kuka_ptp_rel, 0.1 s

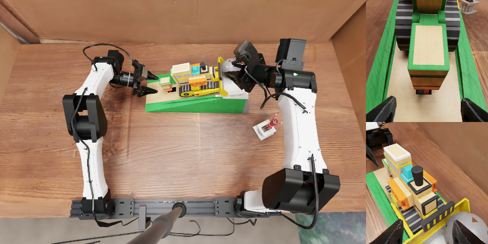R joints -9 96 89 -47 -46 -50, 429 -192 276, 55 63 -56, 80 -59 12, 40. L joints -2 148 122 -66 70 90, 480 78 89, -5 -94 -33, -100 4 3, 56. Camera 53 -33 850, 33 0 -95, -1 -100 0

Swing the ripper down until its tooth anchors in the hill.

R: PTP_REL {A1 -0.54, A2 -1.95, A3 -1.12, A4 -1.58, A5 -0.56, A6 -0.64}
R: GRIP(40.1)
L: PTP_REL {A1 -0.06, A2 -0.05, A3 -0.06, A4 0.17, A5 0.00, A6 -0.18}
L: GRIP(55.9)
